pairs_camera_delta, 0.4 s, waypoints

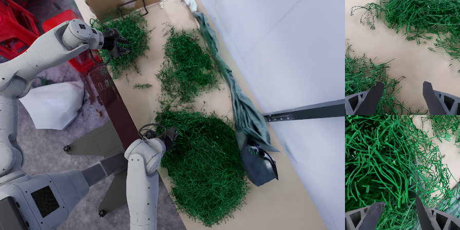R 9 94 801, 41 -16 90, 48 -80 -36, 36. L -218 -344 876, 58 -15 80, 36 93 -8, 44. Camera 1029, 0 -8 -100

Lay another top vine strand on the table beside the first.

R: position x=+119 y=+113 z=-8 rotation rx=-6.4 ry=-1.3 rz=+13.7 grip=+1 | L: position x=+0 y=+0 z=+0 grip=+1
